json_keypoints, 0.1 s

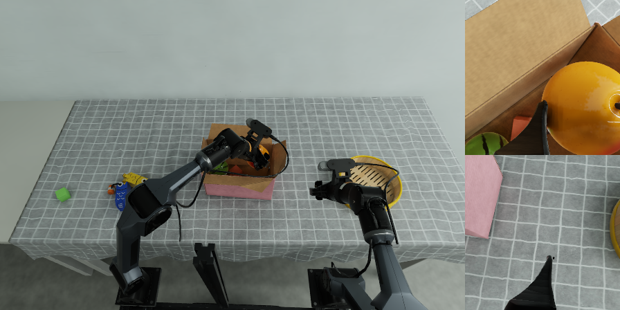R 248 -284 187, 57 4 -82, 7 -100 0, 60. L 372 -69 176, 38 -33 -86, -66 -75 -1, 73. Camera -154 -21 939, 57 3 -82, 2 -100 -2
{"right": {"points": [179.1, -289.5, 285.1, 244.7, -244.6, 186.7, 250.4, -324.2, 186.6]}, "left": {"points": [325.7, -29.7, 279.1, 341.1, -104.2, 175.4, 402.6, -34.6, 176.1]}}

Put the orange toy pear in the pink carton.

{"right": {"points": [179.2, -289.4, 285.2, 244.7, -244.2, 186.8, 250.5, -324.5, 186.6]}, "left": {"points": [327.1, -28.4, 246.1, 348.4, -101.5, 144.5, 402.6, -38.8, 144.6]}}
